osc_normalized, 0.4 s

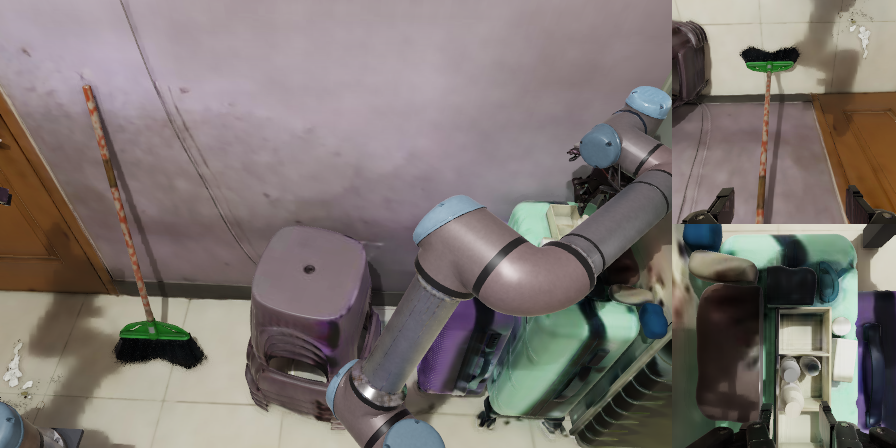R 552 -829 794, 0 0 -100, 1 100 0, 40. L 375 454 953, 52 -2 -85, 2 100 0, 88. Camera -296 -270 1717, 64 3 -77, 5 -100 0

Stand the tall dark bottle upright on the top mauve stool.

[0.002, -0.002, -0.111, 0.000, 0.000, 0.000, 0.08, 0.000, 0.000, 0.000, 0.000, 0.000, 0.000, -1.00]
